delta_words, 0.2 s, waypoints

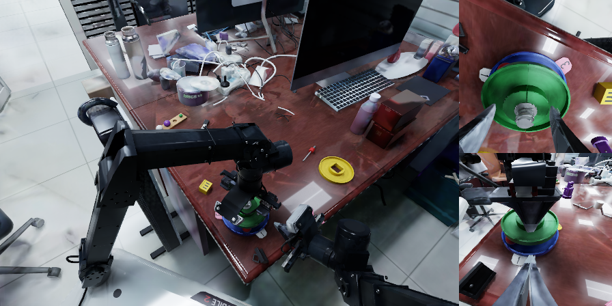R 131 603 272, -70 35 63, 67 0 74, 0. L 52 594 336, 1 100 0, -78 1 63, 75. Camera 654, 0 75 66, 100 0 0

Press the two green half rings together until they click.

R right 0 tipaway 0 L left 2 down 9 away 1 ccw 1 tipleft 1 open 1
